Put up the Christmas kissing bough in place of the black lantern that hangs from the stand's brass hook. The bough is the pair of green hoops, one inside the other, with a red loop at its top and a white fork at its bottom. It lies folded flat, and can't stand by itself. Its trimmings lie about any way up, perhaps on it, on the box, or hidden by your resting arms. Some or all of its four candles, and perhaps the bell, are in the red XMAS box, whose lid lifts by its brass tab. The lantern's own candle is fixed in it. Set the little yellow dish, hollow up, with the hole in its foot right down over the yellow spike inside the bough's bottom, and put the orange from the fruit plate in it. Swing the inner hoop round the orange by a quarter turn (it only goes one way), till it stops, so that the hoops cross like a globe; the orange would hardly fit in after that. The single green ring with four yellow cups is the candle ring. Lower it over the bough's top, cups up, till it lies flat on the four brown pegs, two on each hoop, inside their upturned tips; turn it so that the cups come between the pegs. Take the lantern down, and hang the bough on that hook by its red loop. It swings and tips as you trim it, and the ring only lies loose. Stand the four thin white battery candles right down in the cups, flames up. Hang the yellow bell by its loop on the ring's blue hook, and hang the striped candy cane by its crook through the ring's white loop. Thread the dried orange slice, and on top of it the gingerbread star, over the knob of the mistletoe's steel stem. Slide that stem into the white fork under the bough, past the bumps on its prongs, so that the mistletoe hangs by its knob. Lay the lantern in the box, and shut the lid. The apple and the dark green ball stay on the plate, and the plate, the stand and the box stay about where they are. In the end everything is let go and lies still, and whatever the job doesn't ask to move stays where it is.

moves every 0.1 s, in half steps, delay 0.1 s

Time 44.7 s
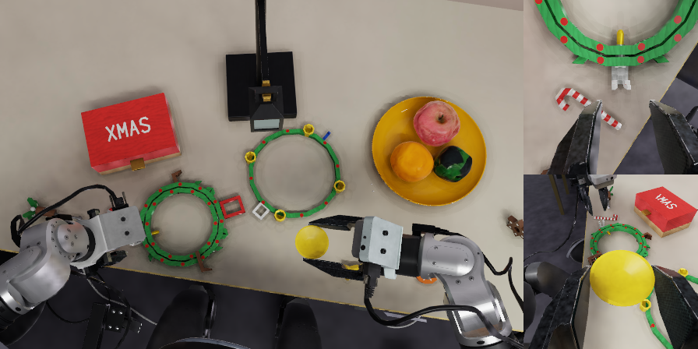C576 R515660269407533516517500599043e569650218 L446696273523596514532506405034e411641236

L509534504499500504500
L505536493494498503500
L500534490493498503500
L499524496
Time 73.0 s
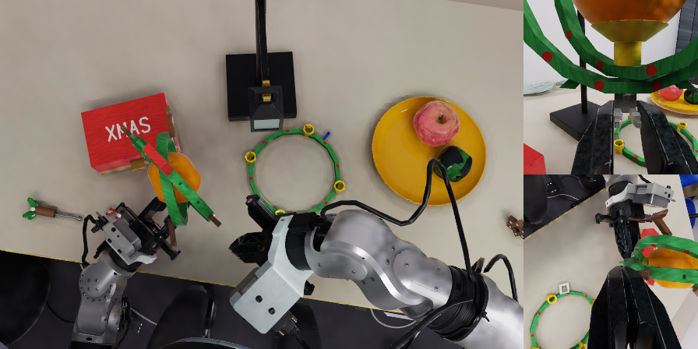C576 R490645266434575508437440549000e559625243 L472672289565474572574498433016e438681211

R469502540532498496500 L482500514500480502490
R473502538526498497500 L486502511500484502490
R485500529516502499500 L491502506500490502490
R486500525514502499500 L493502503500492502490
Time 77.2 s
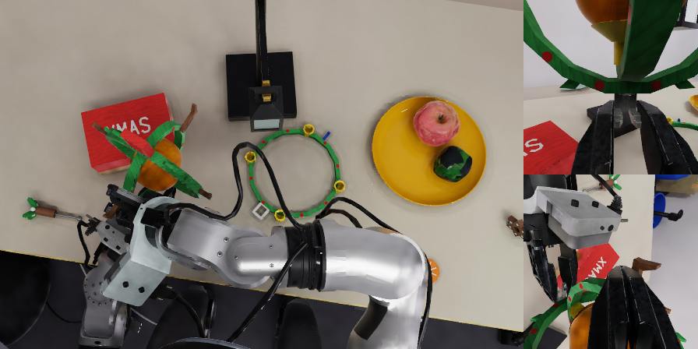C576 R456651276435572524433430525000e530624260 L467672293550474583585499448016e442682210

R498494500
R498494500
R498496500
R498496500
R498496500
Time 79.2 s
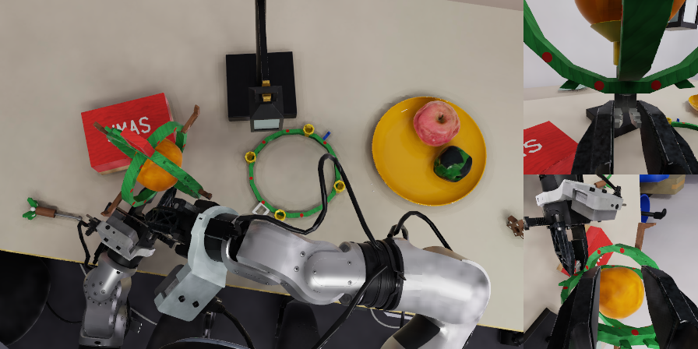C576 R474644273425562524445422530030e550627251 L467672293550474582585499448016e442682210

R564510463480498524500
R569510465479498526500
R557510469480498522500
R553512470478498523500e540534431 L506500491500514500490
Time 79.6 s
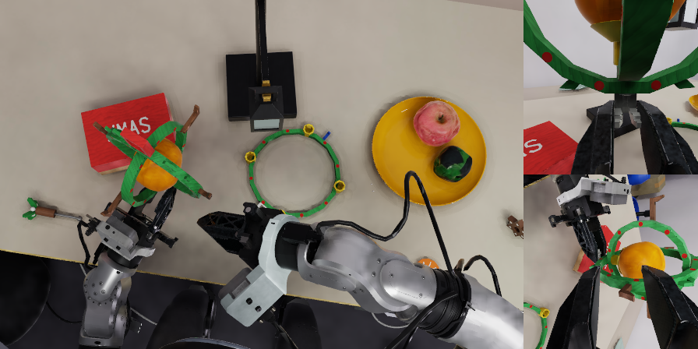C576 R487645270417552521459418539030e563634239 L467672293550474582585499448016e441681210

R558518471473502528500e535532424 L513500481500528500490
R561530476465506529500 L515500473500538500490
R549528479467506529500 L513498473502538498490
R533536482464508527500 L513496471502540498490
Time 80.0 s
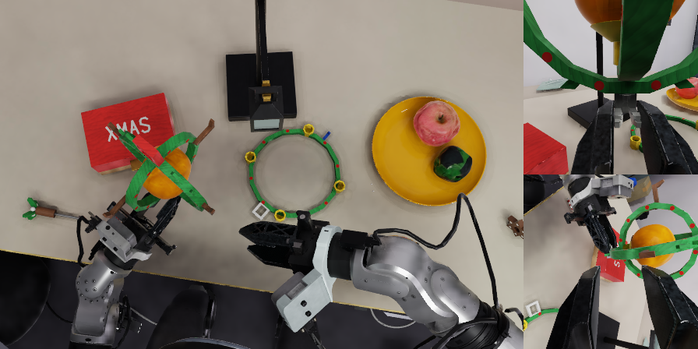C576 R497650268410541518475420555030e569639227 L471673289566476571573500432016e437680211

R526544485460510526500 L511494473501540496490
R512550488458512524500 L511494473502538498490
R504558489455514523500 L511496473502538498490
R494564489455516521500 L511496471502538498490
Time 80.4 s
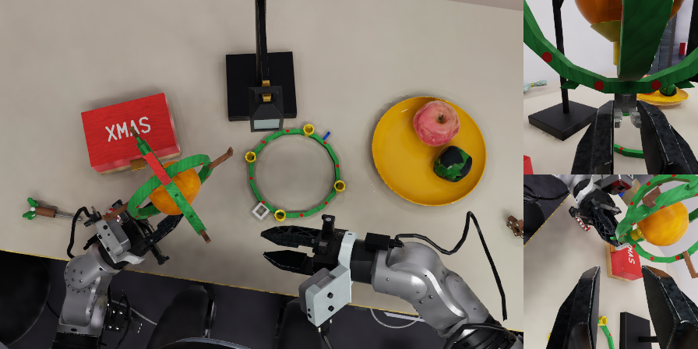C576 R501657267407531520492430571030e570643222 L474673284581475552554500416016e433679215

R488566488455516519500 L511496471500540498490
R482570489454520517500 L511498471500540498490
R477572486454520515500 L511498473500540498490
R472572481454522513500 L511498473498538498490
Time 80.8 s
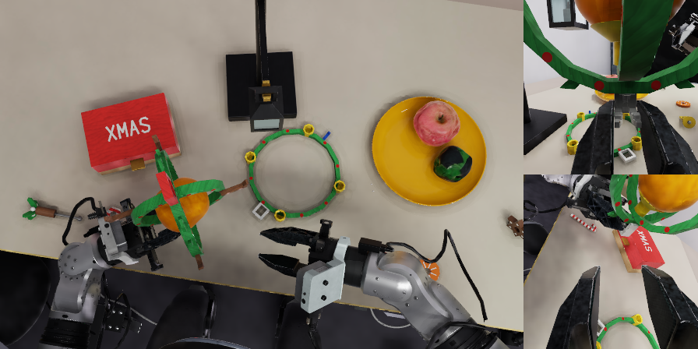C576 R499668268407526526510448585030e569649221 L477672279592474530531501405016e430678219

R472570479456522512500 L509498474498538498490
R473566477458524512500 L505498483498524498490
R475562476459526512500 L499498494500510498490
R479558475461528509500 L496498501
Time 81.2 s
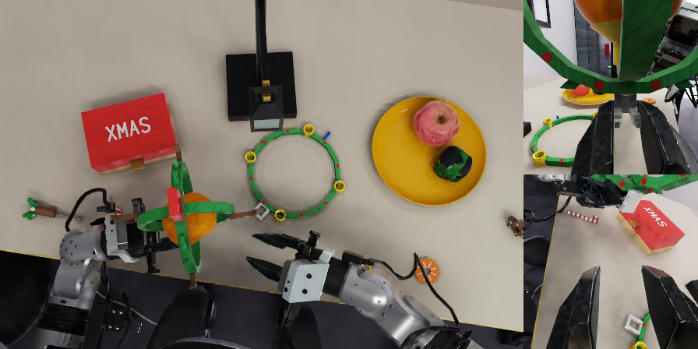C576 R495679268412526539531470590030e567656219 L479673275596474515515500401016e429678223

R483554475463528511500 L494498503
R494550477465532511500 L495496505
R500546480465532511500 L495494505
R509540484469534510500 L496494503
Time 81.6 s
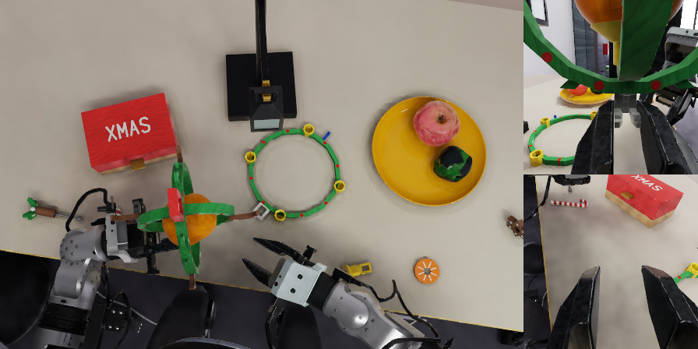C576 R496687269420529553550484585030e566660216 L478673275596474514515500401016e428678223

R514536487471536510500e491520465 L496496503
R523534492475536509500e491516463 Le489492504
R531530500479538508500 Le489490504
R533526504485536507500
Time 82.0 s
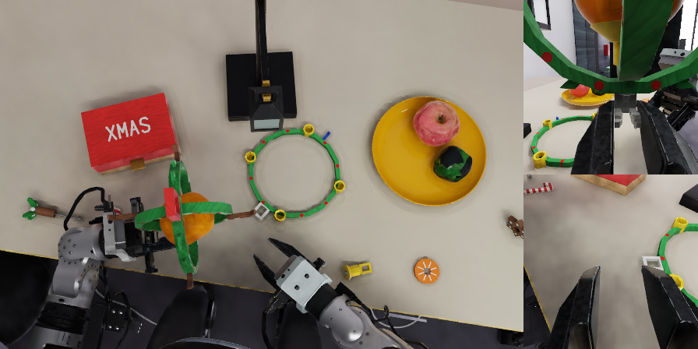C576 R502692271435534568571493571030e565663211 L478672275596474514515501401016e428677223

R529524503485532507500
R520520500487524507500
R505512493489512508500
R500514490491508506500
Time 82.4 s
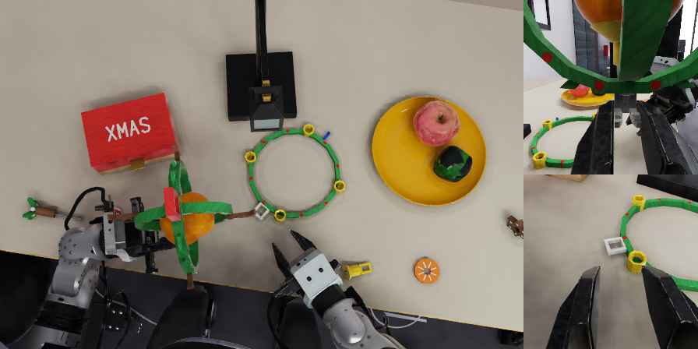C576 R509695275449536578583495556030e564664209 L478672275595474514515500401016e427677224

R498514488491508506500
R498514488491508506500
R498514488491508506500
R497514486491508506500
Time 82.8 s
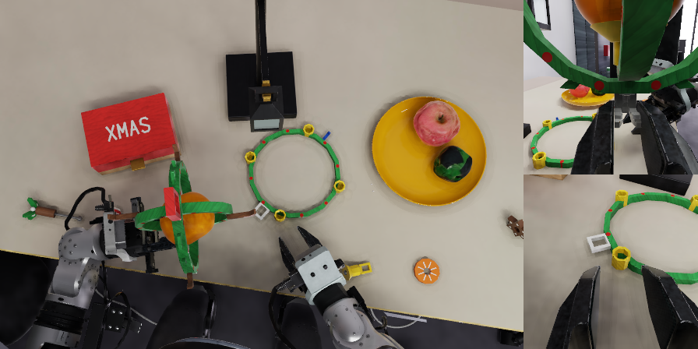C576 R512697276455536582587495550030e563665209 L478672275595474514515500401016e427676224

R497514486491506508500
R495514487491506508500
R491510485491502508500
R484506483491498508500
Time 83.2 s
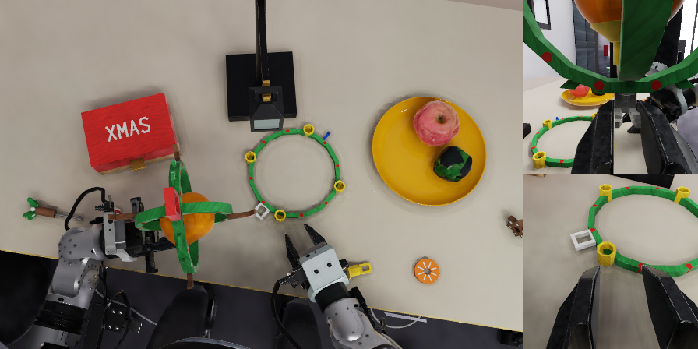C576 R514698278461537584590495544030e562666208 L478672275595474514515500401016e427676224

R484508479491496506500 Le493494503
R482508479493494505500 Le493494503
R480506479493494507500
R480504479493494507500
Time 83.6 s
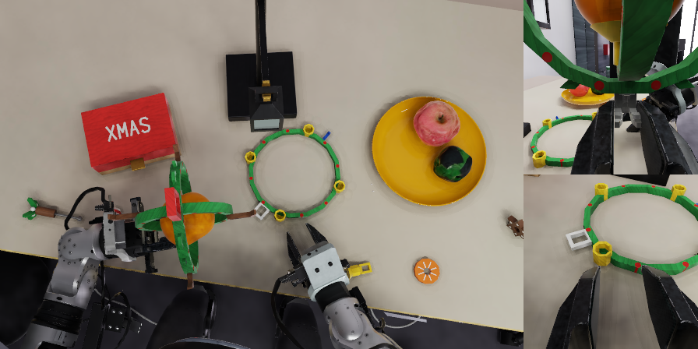C576 R515698277462538584590496543030e562666208 L478672275595474514515500401016e426676224

R482504481493494507500
R488502488497496505500
R495502493
hold
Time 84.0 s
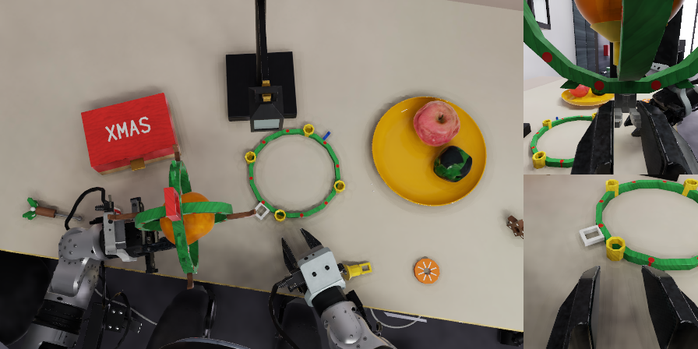C576 R512699275459538583589499545030e562666208 L478672275595474515515500401016e426676224

hold
hold
hold
R493508516
R489512527
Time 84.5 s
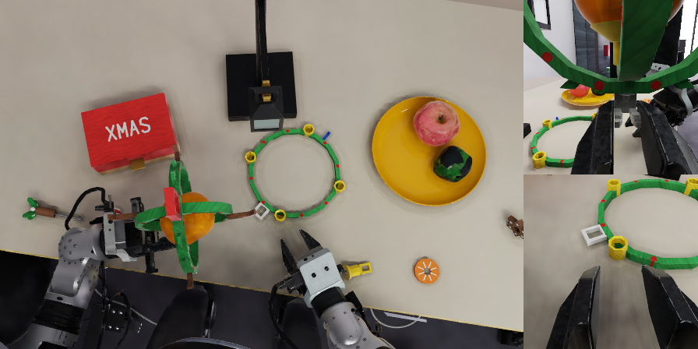C576 R511698277458537583589500545030e561667209 L478672275595474514515500401016e426676224

R488518531
R492518524
R492514520
R493512518
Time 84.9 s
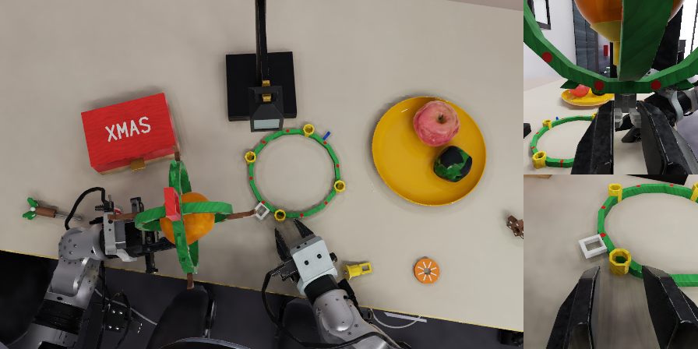C576 R509700280458538583589499545030e560670212 L478672275595474514515500401016e426676224

R494510513
R494508513
R495508515
R493508518
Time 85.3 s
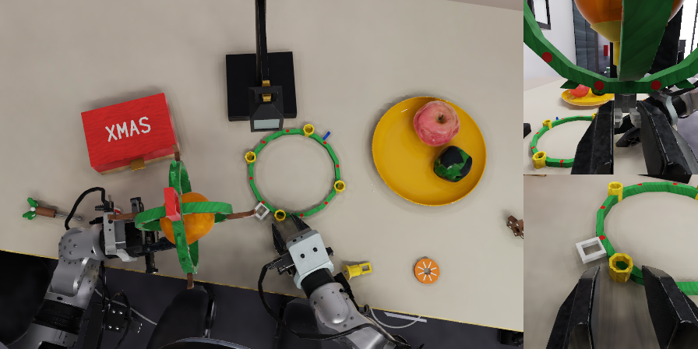C576 R508702283458538583589499545030e558671214 L478672275595474514515500401016e426676224

R496508513
R497504507500500500470
R499500504500500500470
R498498502502500500483
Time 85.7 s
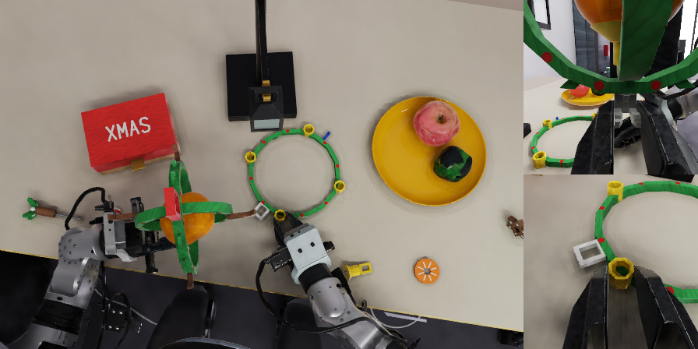C576 R508703284458538583589499545018e557672215 L478672275595474514515500401016e426676224

R499498504502500500483
R499498504502500500483
hold
hold
hold
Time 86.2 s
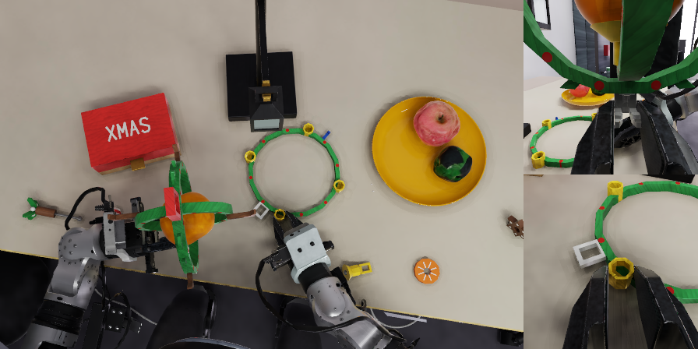C576 R508703284459538583589499545018e558672215 L478672275595474514515500401016e426676224

hold
R502478500500498502490 L484512503498494500490
R506456499502496502490 L469522508498488498490
R525438493508488509490 L457528510500482498490
R545438489513482516490 L458526512500482498490
R539452493513484516490 L469518508500486500490
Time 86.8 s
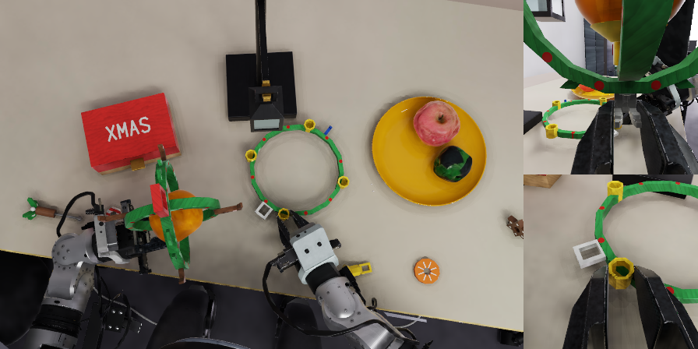C576 R513695282451533580585500552018e562666213 L471677277594474524524498403016e427676222

R540448496517482515490 L471518508500488500490
R548444493519478517490 L469520508500486500490
R552452494517484513490 L471518508500488500490
R550442497519482515490 L482510503500492500490
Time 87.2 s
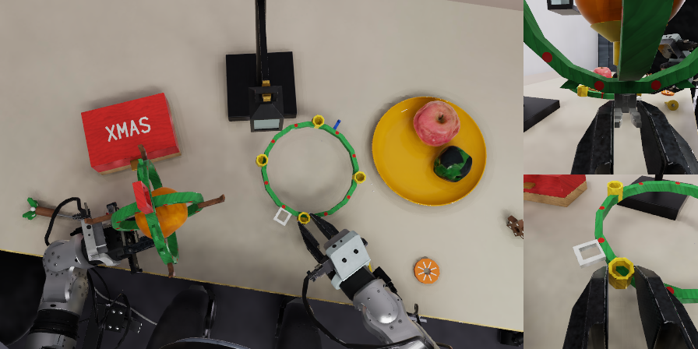C576 R519688280439523576579502562018e566660209 L467680278592474530531498405016e427676221

R552436496523478514490 L492504501e491492504
R549448499518484511490 Le489492504
R549444503523486512490
R556436504525484512490
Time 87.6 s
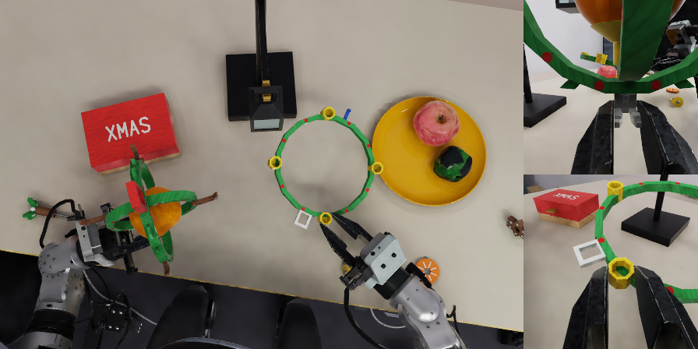C576 R525680279428510569569501572018e568656208 L466680278591474531532499405016e426676221

R552446504520490510490
R547442510520490510490
R545432512522488510490
R544416516523486512490
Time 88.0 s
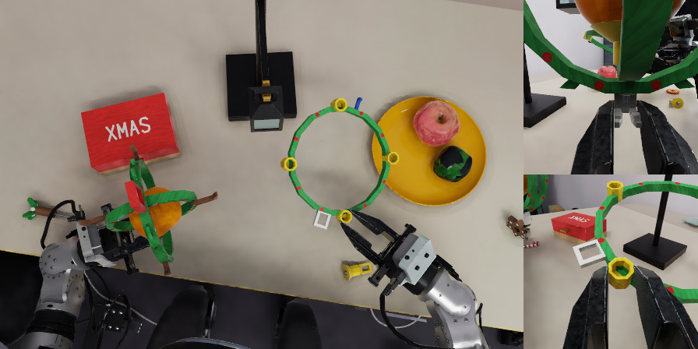C576 R532670280421497561561495579018e568655209 L466680278591474531532499405016e426676221

R536412516518486511490
R523410512514482508490
R514410510511480506490 Le491492506
R501410504509478502490 Le489490506
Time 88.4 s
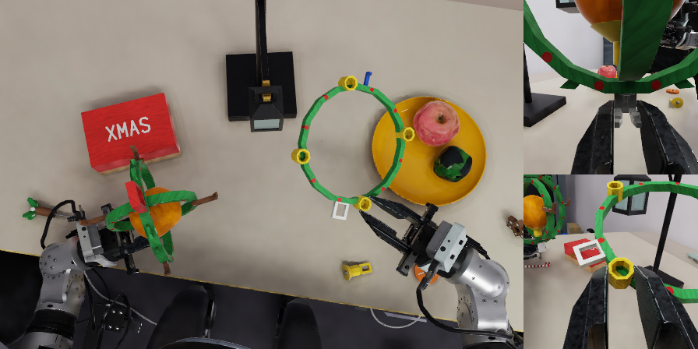C576 R534656281414488549550490586018e569652214 L466680278591474531532499405016e426675221

R490412502506476499490
R490428500504480497490
R481432495501476496490
R474430493499474494490
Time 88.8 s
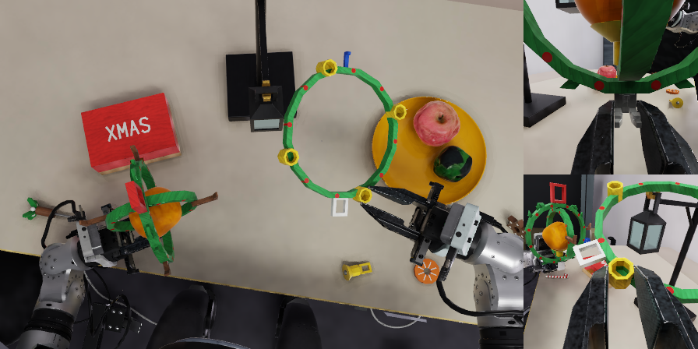C576 R529642281406489532533486593018e570647220 L466680278591474531532498405016e425674222

R478436494499478494490
R472446491497478493490
R463444489498476490490
R468450492498480490490
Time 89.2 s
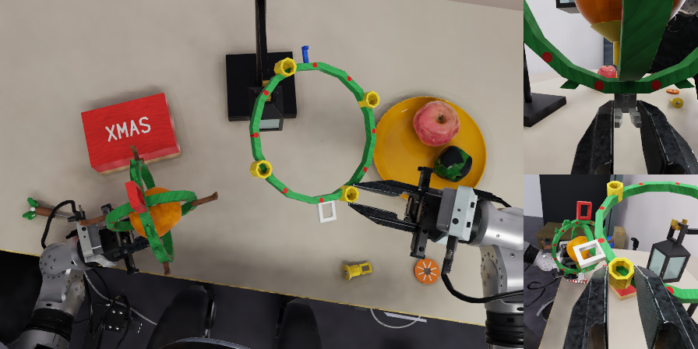C576 R523633279402495517518484597018e569643225 L466680278591474531532498405016e425674222

R459462489496478489490
R451464487495476485490
R457468490497480486490
R453478489495482485490 Le491492506
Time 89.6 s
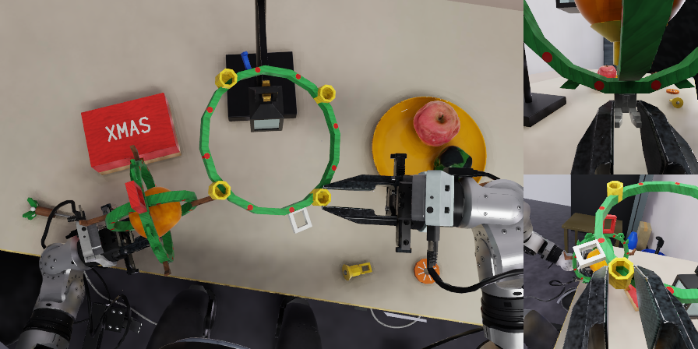C576 R513627276400506500499484599018e567638233 L466680278591474531532499405016e424674222

R445480488494482481490 Le491492506
R449480487497484482490
R447488490494486481490
R439492489492486481490
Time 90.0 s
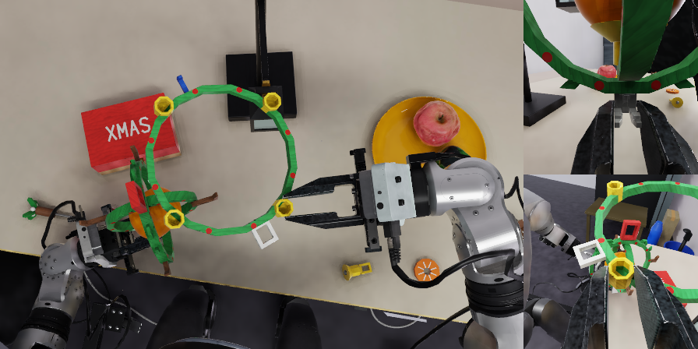C576 R504625273402516488486487598018e563634240 L466680278591474531532498405016e424673222

R439492491494486481490
R440498493492490479490
R436502494492490479490
R436504494492492479490
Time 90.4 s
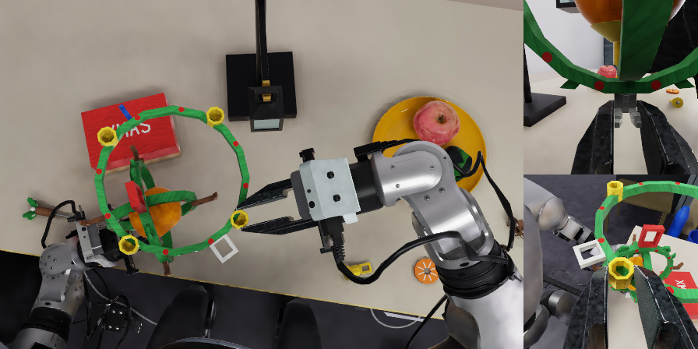C576 R491625270408530476473493596018e557630247 L466680278591474531532498405016e424673223

R444524496493494483490
R453540501495496485490
R470534502496498491490
R484534503
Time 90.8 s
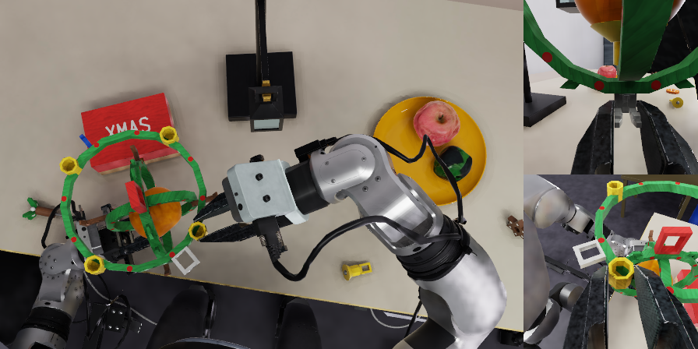C576 R482632268413539469467501594018e552630252 L466680278591474531532498405016e423673223

R495534505
R494534503
R496516503
R497510505 Le493494505
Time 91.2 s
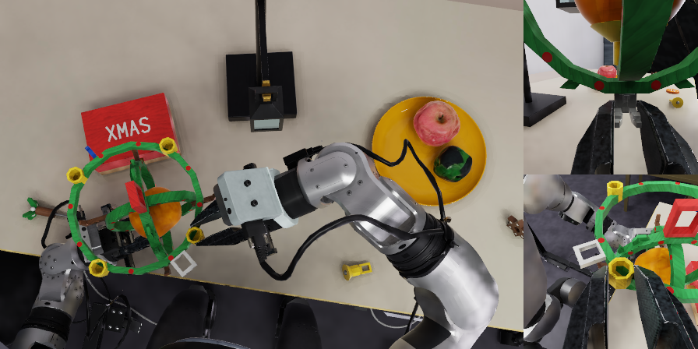C576 R481639268413539469467502594018e552633252 L466680278591474531532499405016e423673223

R499510506 Le493492505
R499510506
R499506506
R499504506
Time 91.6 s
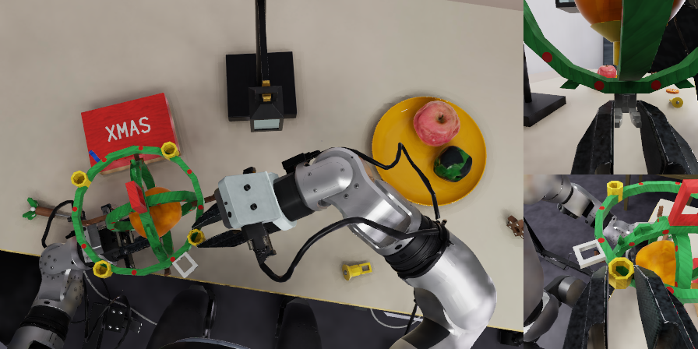C576 R481643268413539469467502594018e552635252 L466680278591474531532499405016e423672223

R499504506
R499506506
R499502506
R499496506
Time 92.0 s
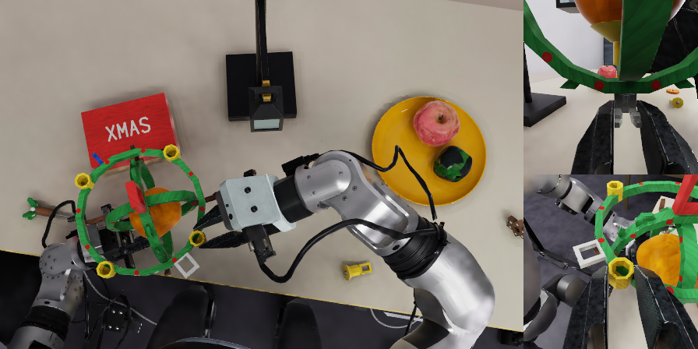C576 R481646268413539469467502594018e553637252 L466680278591474531532498405016e423672223

R499490506
R499490506
R499488506
R499490506
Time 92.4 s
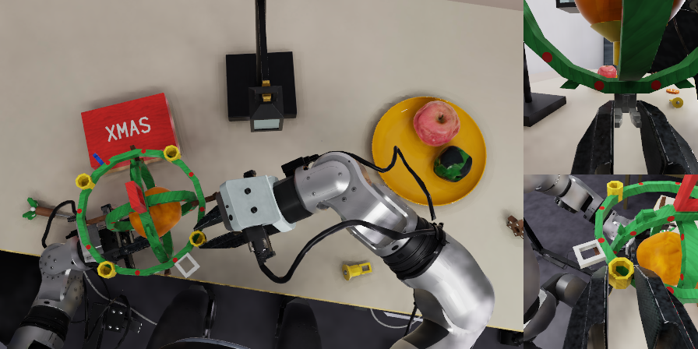C576 R481646268413539470467501595018e553637252 L466680278591474531532498405016e423672223

R499492504
R500494502
R500496500
hold
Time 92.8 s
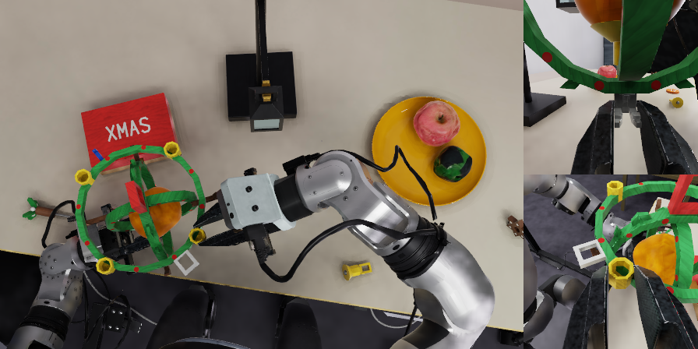C576 R481645269413539471468500595018e553637252 L466680278591474531532498405016e422672223

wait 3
R505502503
R509506506496502501490
R507516507
R505526505
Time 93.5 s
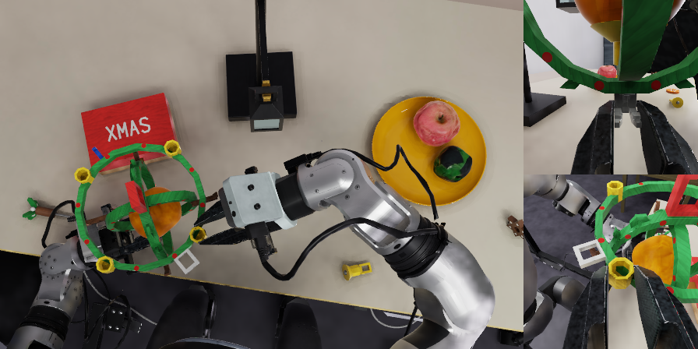C576 R482645269412537471469501595018e553637252 L466680278591474531532498405016e422672223

R502530502
R502528500
R500526498
R500524500
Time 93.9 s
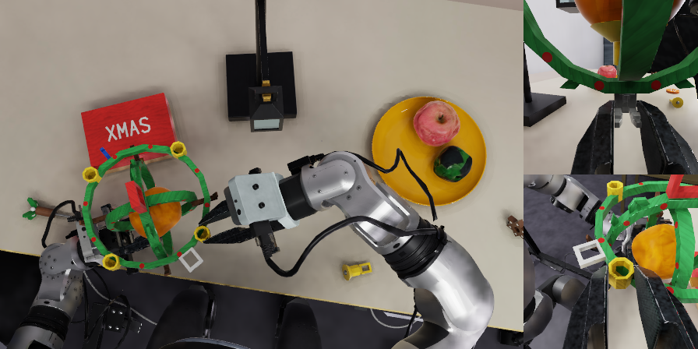C576 R482649270412537471469501595018e554640251 L466680278591474531532498405016e422672223

R500524498
R500524498
R498520498
R498512498
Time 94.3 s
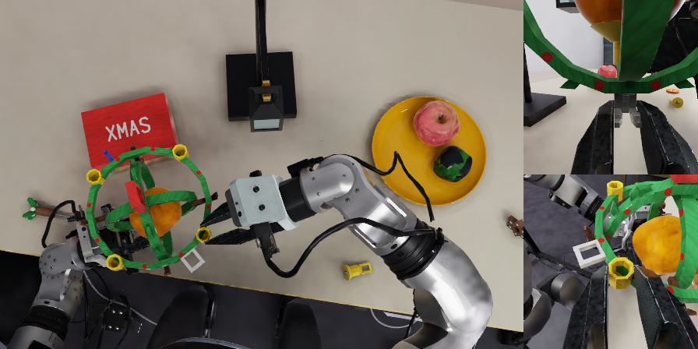C576 R482651270412537471469501595018e554641251 L466680278591474531532498405016e422672223

R500508498
R500508498
R500508498
R500508500
R500506500
hold
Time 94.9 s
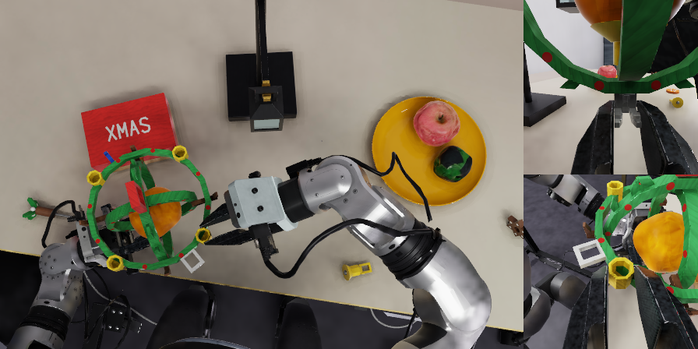C576 R482652270412538471469501595018e554642251 L466680278591474531532498405016e422672223

hold
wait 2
R500500500500500500515
R500500500500500500515
R500500500500500500512
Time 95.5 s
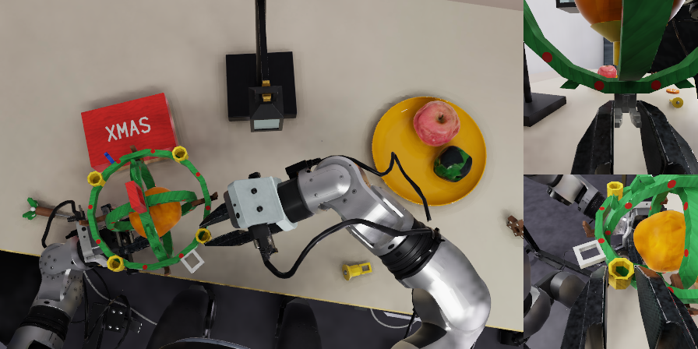C576 R482653270412538471469501595030e554642251 L466680278591474531532498405016e422672223

hold
hold
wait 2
R520486506
R539472513
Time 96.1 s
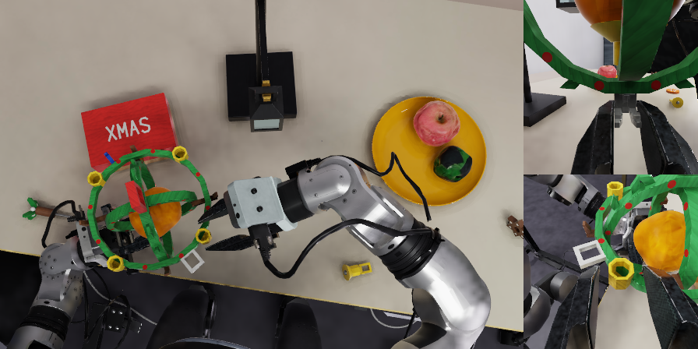C576 R483652270412538470469502595031e554641251 L466680278591474531532498405016e422672223

R538458517500502510517
R525448516498506521517
R504448511494508532510 L513490495500506500490
R494448509493510536500 L527482493502512500490
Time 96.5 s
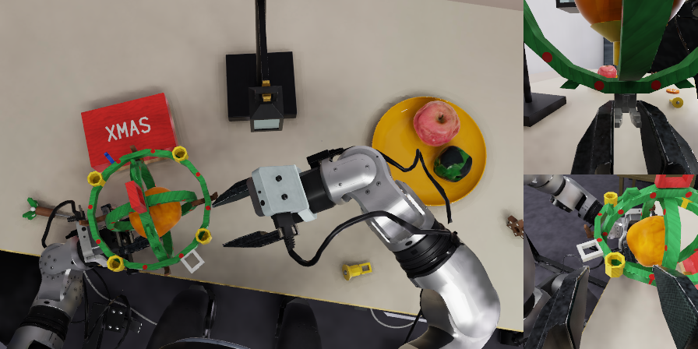C576 R488646272408529473472501596048e556641249 L466680278591474531532499405016e422672224

R486448511493512538500 L535476489502516498490
R483448509493512540500 L535480489500516500490
R483450507495510538500 L531482490500514500490
R485454505496508533500 L527484493500512500490
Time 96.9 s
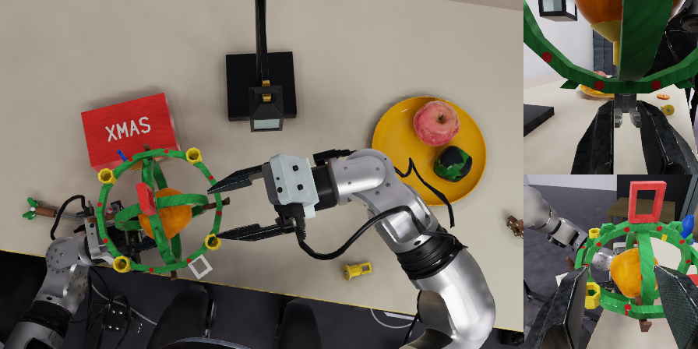C576 R485639275402507479479501598048e556645248 L472676277593473523524499403016e422671225

R489462504497506527500 L521488494500510500490
R494474501499504516500 L513494495500506502490
R492470501496506521500 L521488492500508502490
R487460505495508529500 L531482490502512500490
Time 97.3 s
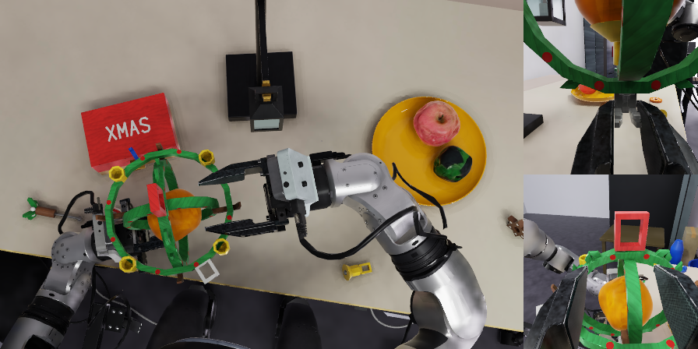C576 R483634276402494483483500599048e555648248 L474674277594473520520499402016e421671226

R490468502496504523500 L525484491502512500490
R496478499500502512500 L513494495500506500490
R502490498 L504500497
R501494496
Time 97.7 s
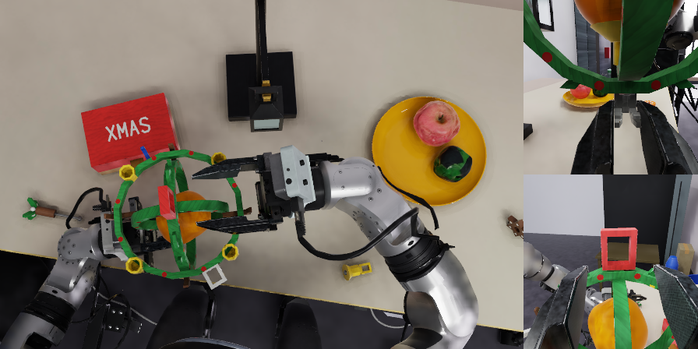C576 R482631276402485486486500599048e554650249 L477672276595472515516500401016e421671227

R502494498
R502494498
R500496498
hold
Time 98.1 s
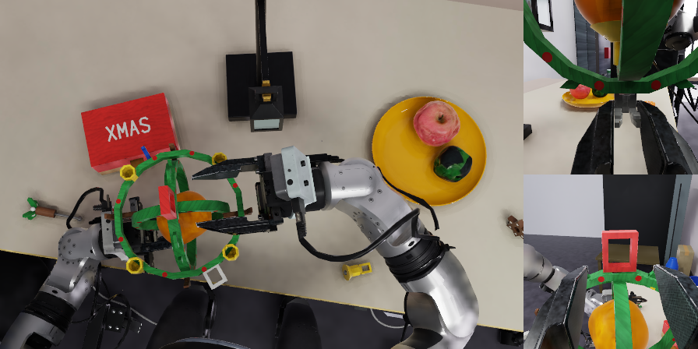C576 R482630276402484486486500599048e554650248 L477672276595472515515500401016e421671227

hold
hold
hold
R486496499
R473496497
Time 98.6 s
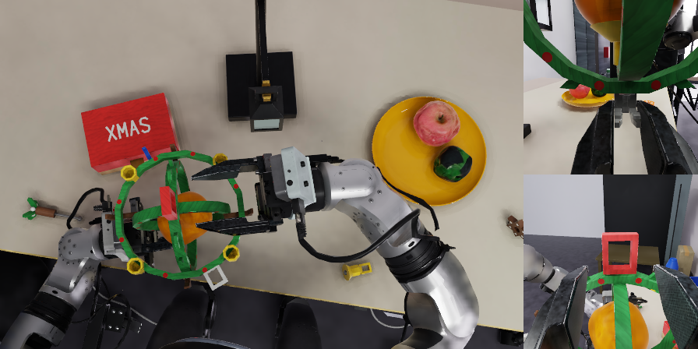C576 R482630276402484486486500599048e554650249 L478672275595473515515500401016e421671227

R469496496
R471502495
R475502497
R477504496
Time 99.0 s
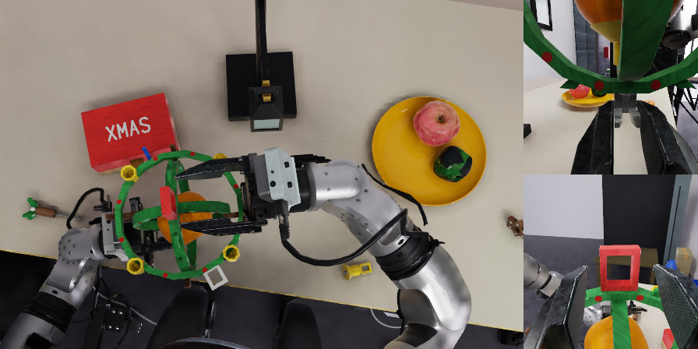C576 R477628276402483486486499599048e552650251 L477672276595473515515500401016e421671227

R483504497
R483504497
R483504497
R481502495
